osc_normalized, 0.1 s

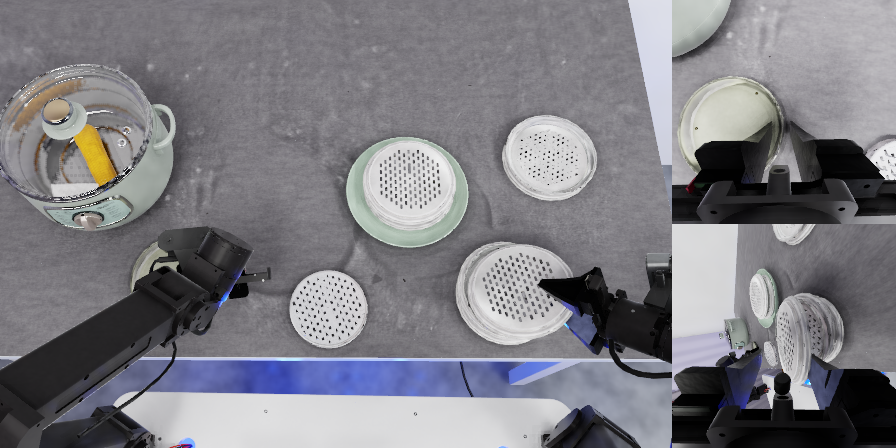R 198 -283 112, 48 67 -57, -34 -46 -82, 58. L 265 199 16, 46 8 -88, 12 -99 -2, 25. Camera -1 -3 884, 37 2 -93, 0 -100 -2

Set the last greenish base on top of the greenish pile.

[-0.010, -0.011, -0.018, -0.083, 0.070, 0.000, -0.36, -0.002, 0.001, -0.001, 0.000, 0.000, 0.000, 0.47]
